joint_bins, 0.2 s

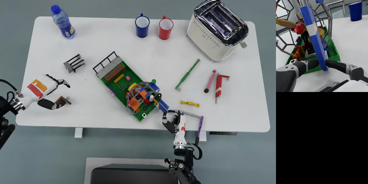R joints -11 -1 55 100 -79 -40 -16, 384 -130 66, 71 69 -13, 64 -72 -28, 10, tips -8 116 202, -9 150 204, -16 119 145, -37 123 145, -55 128 144. L joints -28 70 -48 -88 84 -7 -28, 402 287 224, -1 -55 -83, 91 -36 22, 62, tips -16 104 186, -13 192 188, 1 134 131, 21 141 129, 39 150 128. Camera 182 -12 1023, 29 1 -96, 4 -100 0

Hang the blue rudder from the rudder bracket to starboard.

126 139 135 126 116 135 122 0 128 128 128 128 128 128 128 128 128 128 128 128 128 128 128 128 128 128 128 128 128 128 182 128 128 128 128 128 128 128 128 128 128 128 128 128 128 128
